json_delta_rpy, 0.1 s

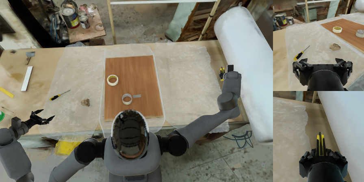R 603 -818 91, 60 -34 -72, -21 -94 26, 37. L 305 577 172, 71 -40 -57, -50 -86 -2, 102. Camera -144 -11 1209, 49 -3 -87, -6 -100 0

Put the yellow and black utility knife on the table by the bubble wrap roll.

{"right": {"position": {"x": -0.2, "y": 0.3, "z": 0.0}, "grip": 0.00}}
